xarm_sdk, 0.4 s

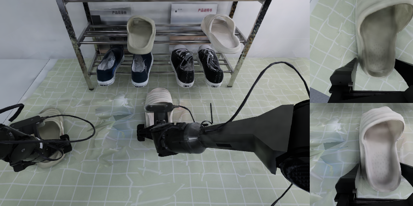R 346 5 13, 61 0 -79, 2 -100 2, 100. L 257 357 17, 35 18 -92, 44 -90 0, 100. Camera 9 26 518, 68 0 -73, 0 -100 0
right.set_servo_cartesian([345.6, 5.0, 13.2, 178.6, -37.7, 2.2])
right.set_gripper_position(843)
left.set_servo_cartesian([257.1, 356.9, 17.0, -179.8, -23.1, 26.3])
left.set_gripper_position(845)

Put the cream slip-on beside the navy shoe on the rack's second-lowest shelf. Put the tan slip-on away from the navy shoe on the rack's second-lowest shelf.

right.set_servo_cartesian([345.9, 5.1, 12.9, 178.6, -37.7, 2.2])
right.set_gripper_position(813)
left.set_servo_cartesian([256.7, 357.7, 16.4, -179.6, -22.9, 26.4])
left.set_gripper_position(816)
